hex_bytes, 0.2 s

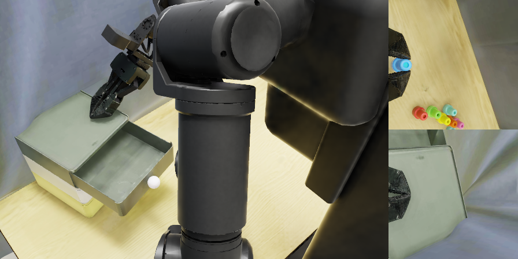R -243 748 662, -64 60 -48, -60 0 80, 0. L 27 883 688, -13 71 69, 98 -2 20, 18. Camera 972, 0 77 64, 100 0 0

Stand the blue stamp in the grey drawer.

809804800800800800FFF9407B46A86D07E793EF8D
